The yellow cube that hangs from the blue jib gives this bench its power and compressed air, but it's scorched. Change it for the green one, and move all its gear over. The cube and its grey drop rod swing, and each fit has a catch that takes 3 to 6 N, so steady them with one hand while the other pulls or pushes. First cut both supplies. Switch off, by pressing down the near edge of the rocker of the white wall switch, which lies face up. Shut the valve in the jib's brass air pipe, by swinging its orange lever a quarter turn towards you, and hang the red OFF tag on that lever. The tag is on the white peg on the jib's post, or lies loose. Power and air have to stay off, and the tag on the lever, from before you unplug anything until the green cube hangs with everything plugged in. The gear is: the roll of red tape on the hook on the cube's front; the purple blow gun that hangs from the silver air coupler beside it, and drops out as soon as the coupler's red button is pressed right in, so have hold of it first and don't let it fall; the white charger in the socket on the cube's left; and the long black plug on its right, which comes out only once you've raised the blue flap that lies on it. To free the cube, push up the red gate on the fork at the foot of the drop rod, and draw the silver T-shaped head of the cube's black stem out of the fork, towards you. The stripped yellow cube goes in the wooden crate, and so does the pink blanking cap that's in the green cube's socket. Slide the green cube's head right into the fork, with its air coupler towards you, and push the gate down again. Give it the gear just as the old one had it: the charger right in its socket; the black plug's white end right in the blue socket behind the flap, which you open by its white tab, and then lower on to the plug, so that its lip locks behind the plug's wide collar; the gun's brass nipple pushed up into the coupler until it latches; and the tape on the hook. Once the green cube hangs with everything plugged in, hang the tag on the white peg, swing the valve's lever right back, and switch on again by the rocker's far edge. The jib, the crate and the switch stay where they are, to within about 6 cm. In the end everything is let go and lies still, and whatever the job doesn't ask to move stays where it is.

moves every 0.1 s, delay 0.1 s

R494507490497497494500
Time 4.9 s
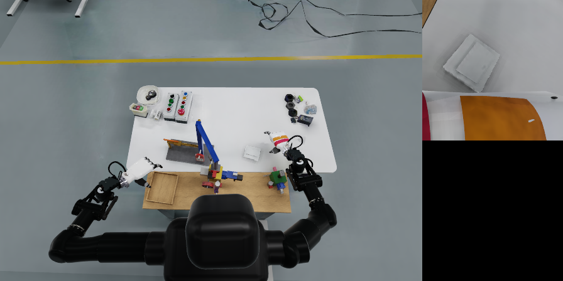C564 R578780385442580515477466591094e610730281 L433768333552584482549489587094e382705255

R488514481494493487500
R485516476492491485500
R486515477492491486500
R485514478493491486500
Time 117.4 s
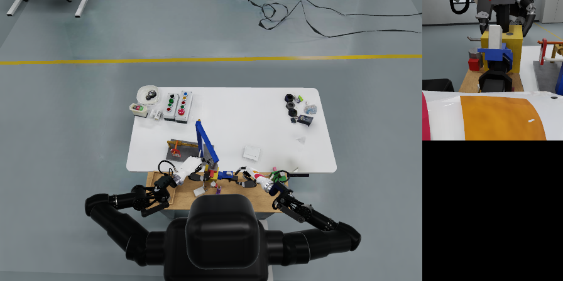C564 R531769331402522497498504600033e620722263 L498759336587545480522502598064e396719290

R497500500500499500474
R499500500500499500473
R500500500500500500490
R500500500500500500490
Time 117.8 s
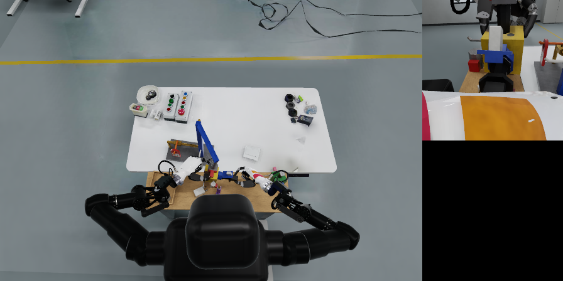C564 R530769331402522496497504600024e620722263 L498759336587545480522502598064e396719290

R499500500500500500490
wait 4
R508501498
R516502497
R520503497
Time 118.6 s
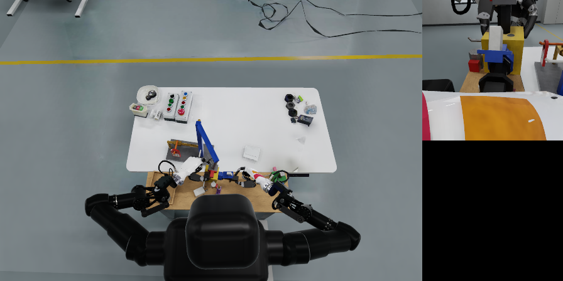C564 R533769331402521496497504600024e621721262 L498759335587545479522503597064e396719290

R518504498
R515503498
R509502499
R507502499
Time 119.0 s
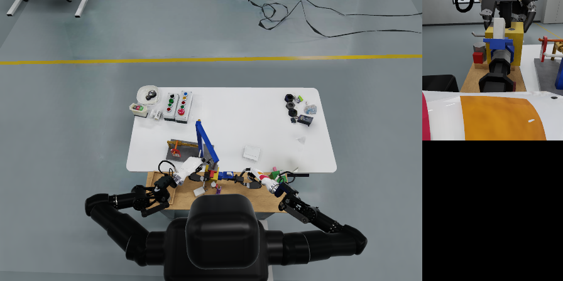C564 R538770330402521496497504600024e623717259 L498759336587545479522502597064e396719290

R508502499
R509502499
R509501500
R509501500
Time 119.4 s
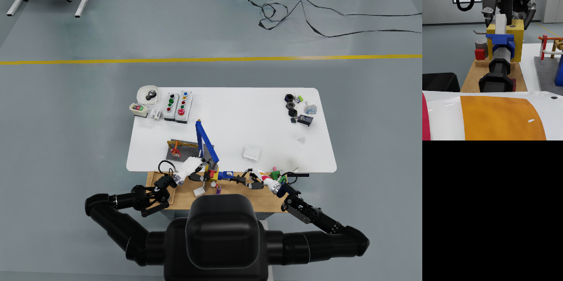C564 R541771330402521496497504600024e623715258 L498759336587545479522502598064e396719290

R507501500
R504500500
R502499500
hold
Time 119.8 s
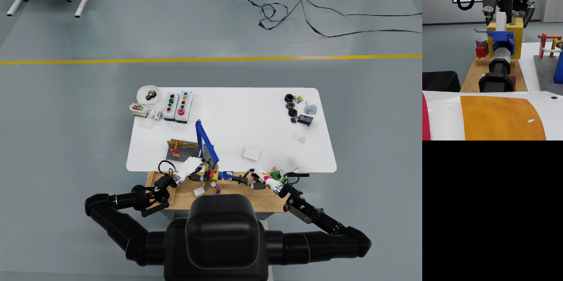C564 R542771329402522496497504600024e623715258 L498759336587545479522502598064e396719290

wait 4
R501514506498501497490
R502528511496501493490
R501527512497501493490
R495525513500501493490
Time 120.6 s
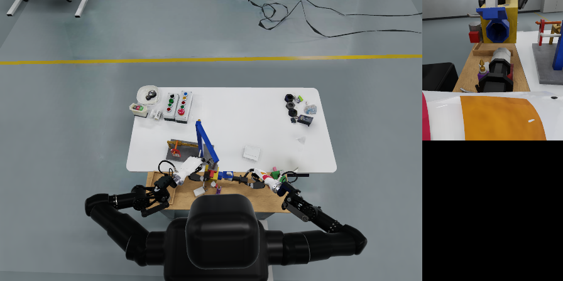C564 R544779333404529497499508600024e621720261 L498759336587545479522502598064e396719290

R490529514500501492490
R488525512500501494490
R488524512501500493490
R488529513501500492490
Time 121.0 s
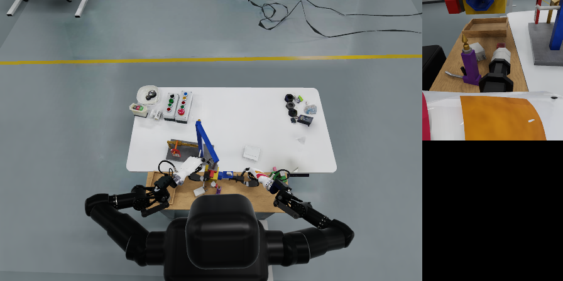C564 R540791337408540498501507600024e617728266 L498759336587545479522502598064e396719290

R488525513500500493490
R493521507500500497490
R497519503
R500515500
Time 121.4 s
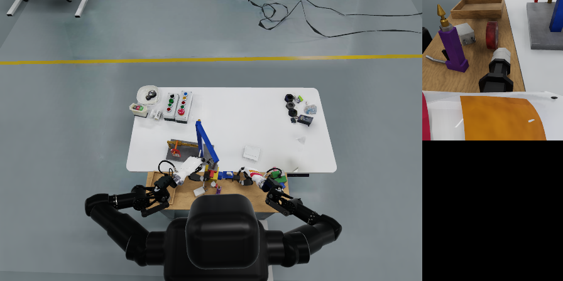C564 R537800341411545498501507600024e612734271 L498759336587545479522502598064e396719290

R500509499
R500504500500500500519
R500502500500500500519
R500501500500500499509
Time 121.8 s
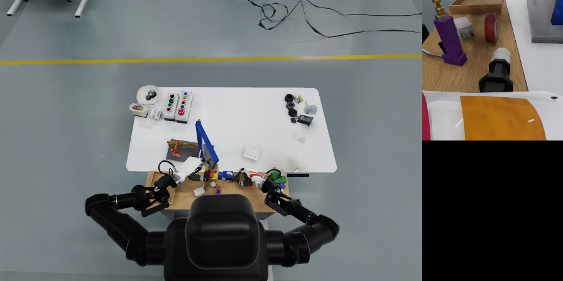C564 R537802341411545498501507600032e611735271 L498759336587545479522502598064e396719290

hold
hold
hold
R509489500
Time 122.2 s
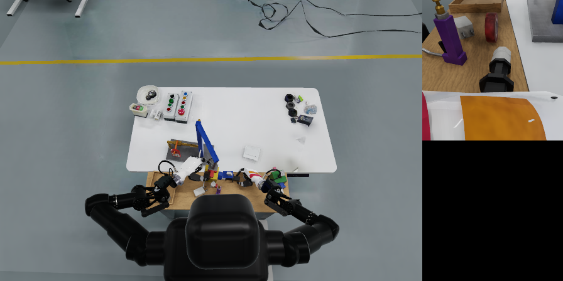C564 R537802340411545498501507600032e612734270 L498759336587545479522502598064e396719290

R519477500
R516483501
R506495501
hold
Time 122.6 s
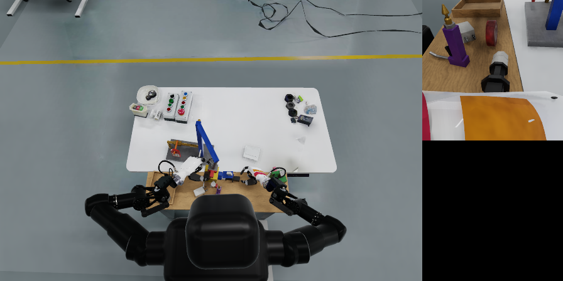C564 R542797341411546498501506600032e615730268 L498759336587545479522502598064e396719290

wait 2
R493489488500501508508
R484478477500501515508
R482477472500501517511
R482476473500502517509
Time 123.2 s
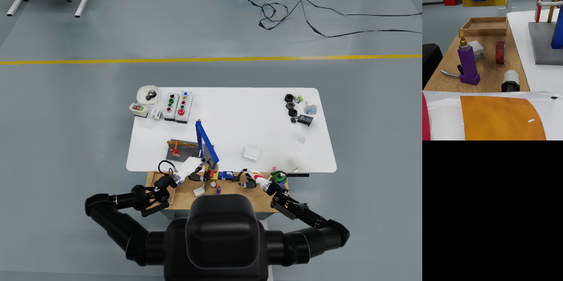C564 R536789334404529499501506600040e616729263 L498759336587545479522502598064e396719290

R483476473500502516510
R482476473500501517508
R482477472500501517511
R482477472500502516509
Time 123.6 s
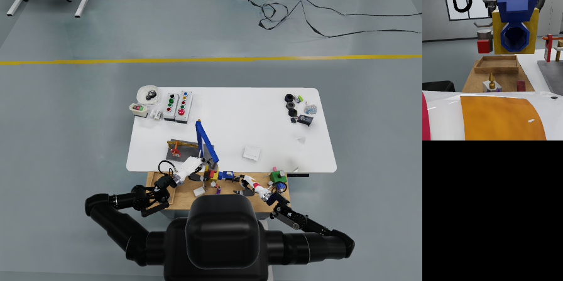C564 R529779324400507501501506600049e618729255 L498759336587545479522502598064e396719290

R482476473500502517511
R480476472499501518508
R480477472499501517510
R480476473500502517508
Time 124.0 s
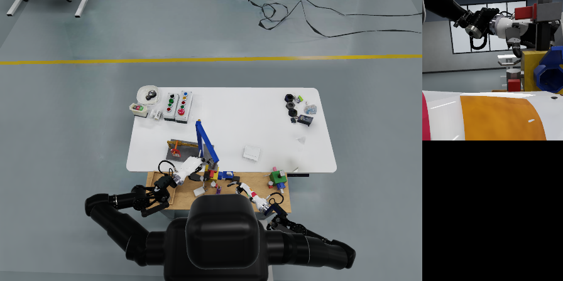C564 R520767311402479503501506600061e616732247 L498759336587545479522502598064e396719290

R477472489500501517506
R472469504500500518500
R469464513502499518500
R469465515502499517500
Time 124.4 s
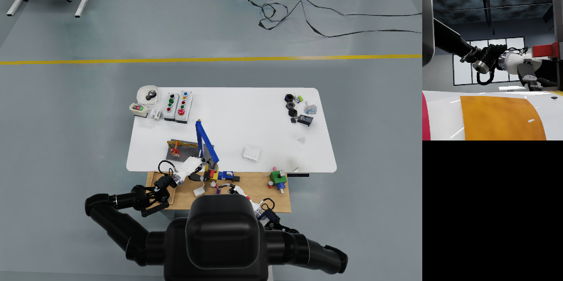C564 R509755310411455503500506600064e610738245 L498759336587545479522502598064e396719290

R477474515501500510500
R486484515500500503500
R495485509
R500483503
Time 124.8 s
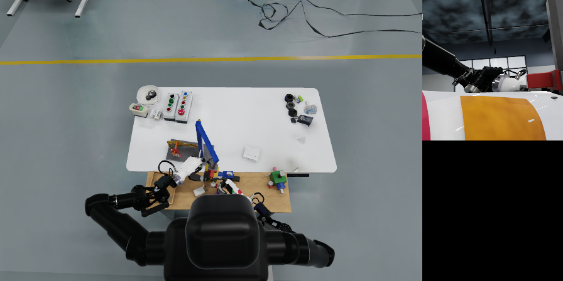C564 R503747315415447503499506600064e605745249 L498759336587545479522502598064e396719290

R502485500
R502485501
R502487501
R501489501
